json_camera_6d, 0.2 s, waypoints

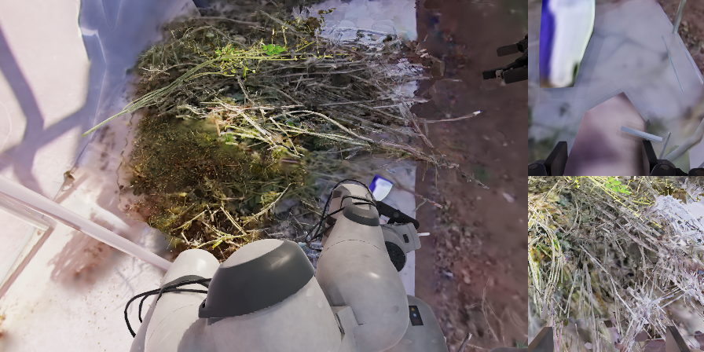R 553 -274 629, -50 -11 86, 63 -73 28, 89. L 367 177 841, 35 3 93, 81 48 -33, 64. Camera 923, -11 -44 -89
{"right": {"position": [0.553, -0.274, 0.629], "rotation": [-0.591, -0.680, -0.434, 0.629, -0.725, 0.280], "gripper": 0.089}, "left": {"position": [0.367, 0.177, 0.841], "rotation": [0.462, -0.875, -0.145, 0.813, 0.483, -0.325], "gripper": 0.064}}

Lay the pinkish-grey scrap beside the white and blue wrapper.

{"right": {"position": [0.553, -0.274, 0.629], "rotation": [-0.591, -0.680, -0.434, 0.629, -0.725, 0.279], "gripper": 0.089}, "left": {"position": [0.376, 0.187, 0.853], "rotation": [0.458, -0.877, -0.149, 0.810, 0.480, -0.335], "gripper": 0.024}}
